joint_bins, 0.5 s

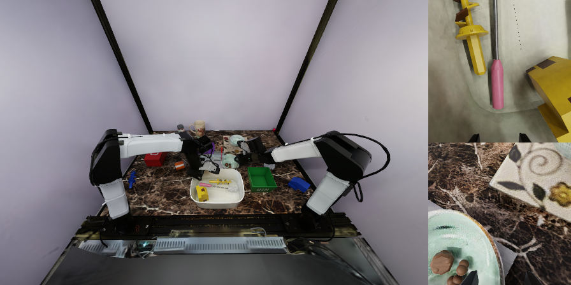R joints 36 97 48 5 -4 12, 346 -144 61, 54 46 -70, 47 -86 -21, 40. L joints -55 106 84 -61 7 47, 195 83 96, -4 -17 -98, -98 21 0, 33. Camera -170 14 643, 76 -1 -65, -1 -100 0

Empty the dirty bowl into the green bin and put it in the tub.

128 128 128 128 128 128 110 128 128 128 128 128 128 87
